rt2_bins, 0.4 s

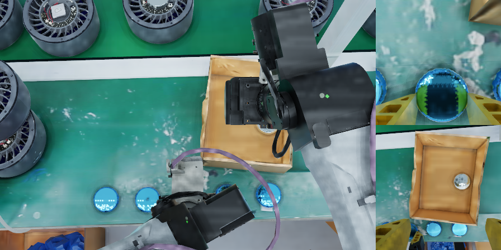R 266 -121 226, 35 1 -94, -2 -100 -2, 71. L 146 -4 18, 37 -2 -93, 2 -100 3, 44. Camera 52 0 816, 30 -1 -96, -3 -100 0

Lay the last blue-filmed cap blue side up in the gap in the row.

0 128 128 128 128 128 128 61 128 129 127 128 129 128 167
